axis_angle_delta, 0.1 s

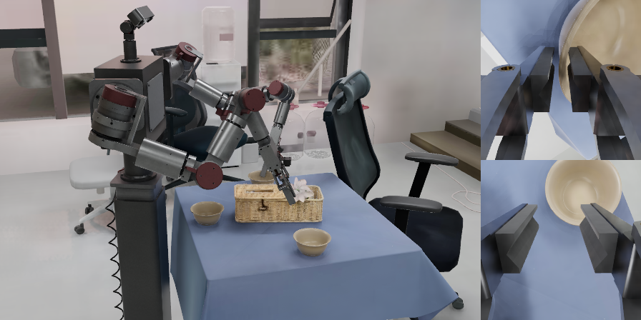R 514 -227 169, 44 0 -90, 0 -100 0, 33. L 393 297 40, -26 -40 -88, -1 -91 41, 11. Camera 517 -1773 857, -10 93 -34, 99 11 0

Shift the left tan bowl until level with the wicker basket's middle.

right position: 0.0 0.0 0.0; gripper: 3.4
left position: 0.2 0.4 0.8; rotation: -0.47 -0.42 -0.78 0.1; gripper: 3.6
